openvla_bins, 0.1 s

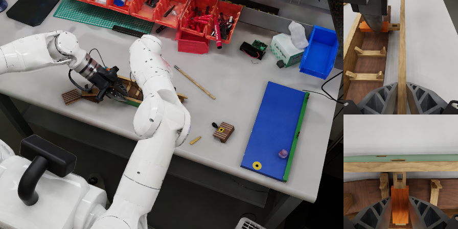R -48 -69 1368, 9 41 91, -94 -27 22, 18. L -173 -62 1369, 67 57 48, -34 81 -48, 9. Camera 1181, 0 -51 -86

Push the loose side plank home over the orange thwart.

128 128 128 128 128 128 0 128 127 129 128 128 128 0
